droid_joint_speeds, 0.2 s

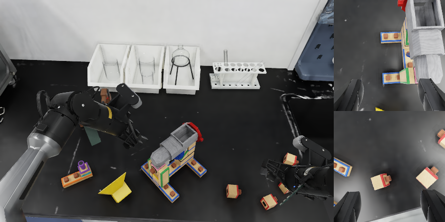R joints 2 73 -55 13 54 20, 284 -249 177, 43 18 -88, -30 -89 -33, 56. L joints -13 96 -90 -24 65 40, 373 127 236, 34 -45 -83, -76 -65 4, 54. Camera -1 24 766, 65 3 -76, 5 -100 0

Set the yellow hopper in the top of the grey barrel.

[0.00, 0.00, 0.00, 0.00, 0.00, 0.00, 0.43, 0.41, -0.22, 0.51, -0.36, 0.01, 0.56, 0.58]
